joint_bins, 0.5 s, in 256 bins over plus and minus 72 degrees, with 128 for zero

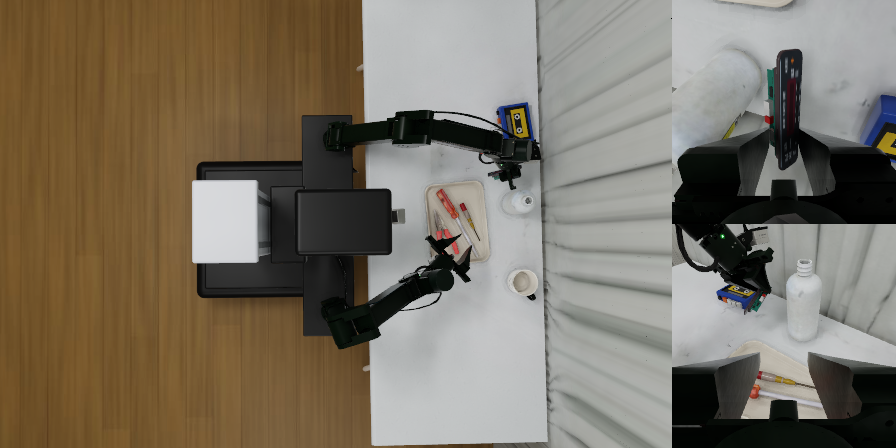R joints 20 90 39 26 -18 171, 379 -47 172, 66 63 -40, 67 -74 -5, 43. L joints -7 129 99 -31 10 -19, 538 168 97, 47 -23 -85, -10 94 -32, 26. Camera -3 -40 2009, 1 2 -100, 100 1 1

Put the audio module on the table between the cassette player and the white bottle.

128 128 128 128 128 128 135 133 164 185 90 124 148 43
